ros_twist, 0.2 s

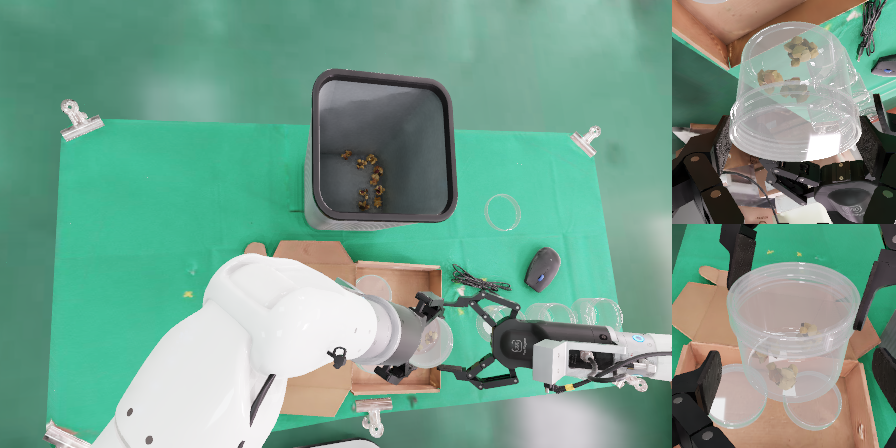R 384 -103 199, 13 88 -46, 98 -6 17, 97. L 380 -76 219, -17 -60 -78, 83 -51 22, 83. Camera 459 197 850, 16 -22 -96, -6 -98 21

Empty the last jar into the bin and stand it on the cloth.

right_twist: {linear: {x: 0.010, y: 0.085, z: -0.044}, angular: {x: 0.01, y: -0.01, z: 0.01}}
right_gripper: {position: 0.097}
left_twist: {linear: {x: 0.000, y: 0.000, z: 0.000}, angular: {x: 0.00, y: 0.00, z: 0.00}}
left_gripper: {position: 0.066}
